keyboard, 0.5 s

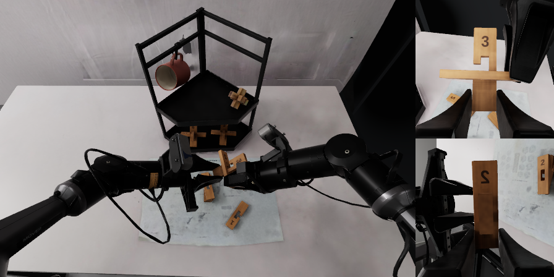R 52 473 213, -78 62 12, 63 77 13, 24. L 12 490 242, 91 37 20, 20 2 -98, 24. Camera 715, -1 82 57, 100 1 0

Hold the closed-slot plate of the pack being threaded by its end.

R> x12 L> s1 i1 z16
